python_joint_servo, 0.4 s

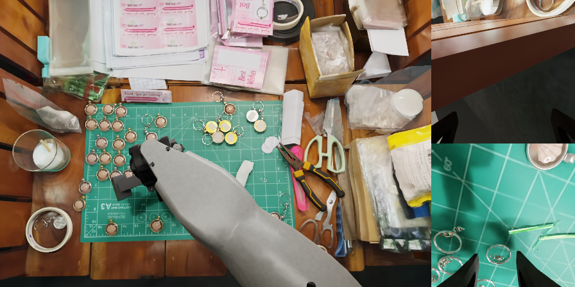R joints -44 -42 72 92 28 -27 76, 532 -156 20, 1 0 -100, 94 33 1, 35. L joints -38 18 -1 -138 -78 13 45, 365 232 146, 79 -3 -62, -62 2 -79, 89. Camera 442 -233 744, 21 -2 -98, -2 -100 2
right.servo_j([-0.775, -0.733, 1.250, 1.603, 0.486, -0.479, 1.318])
right.gripper.move(0.035)
left.servo_j([-0.672, 0.315, -0.025, -2.407, -1.368, 0.227, 0.793])
left.gripper.move(0.089)

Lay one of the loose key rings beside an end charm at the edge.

right.servo_j([-0.768, -0.730, 1.253, 1.592, 0.488, -0.471, 1.304])
